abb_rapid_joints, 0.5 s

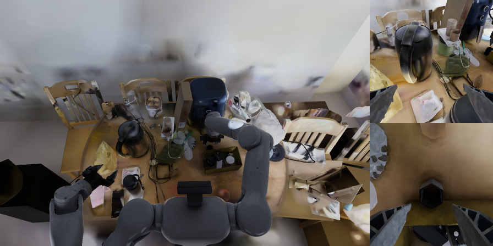R joints 13 -76 -54 -68 169 44 -30, 490 -118 88, 0 0 -100, 11 -99 0, 51. L joints -2 55 6 -127 -63 25 -46, 249 403 305, 75 -32 -57, -37 -93 3, 83. Camera -148 17 1300, 55 2 -83, -1 -100 -2
T_ROB_R: MoveAbsJ [12.7,-76.4,-54.4,-68.0,168.8,43.7,-30.4], vmax, fine, tool0;
T_ROB_R: g_MoveTo 50.8;
T_ROB_L: MoveAbsJ [-2.3,55.3,5.7,-126.8,-63.0,24.6,-45.5], vmax, fine, tool0;
T_ROB_L: g_MoveTo 82.6;

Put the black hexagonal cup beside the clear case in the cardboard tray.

T_ROB_R: MoveAbsJ [11.1,-76.8,-54.2,-67.0,168.9,42.8,-30.5], vmax, fine, tool0;
T_ROB_R: g_MoveTo 59.1;
